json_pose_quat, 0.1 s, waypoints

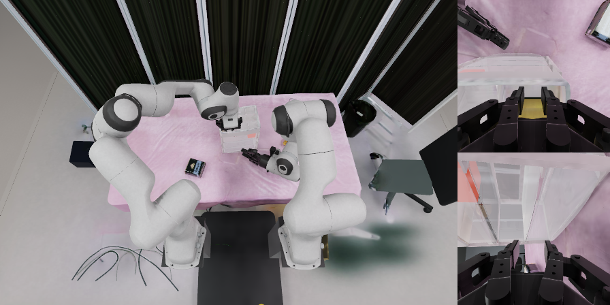R 446 -27 66, 50 84 -20, -10 -18 -98, 34. L 504 58 231, 7 1 -100, -12 99 0, 24. Camera -193 35 1323, 45 2 -89, 1 -100 -2
{"right": {"position": [0.446, -0.027, 0.066], "rotation": [0.607, -0.748, 0.206, -0.170], "gripper": 0.034}, "left": {"position": [0.504, 0.058, 0.231], "rotation": [0.035, -0.061, 0.998, 0.003], "gripper": 0.024}}

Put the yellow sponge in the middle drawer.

{"right": {"position": [0.446, -0.026, 0.066], "rotation": [0.608, -0.748, 0.205, -0.167]}, "left": {"position": [0.524, 0.059, 0.276], "rotation": [0.036, -0.061, 0.997, 0.001]}}
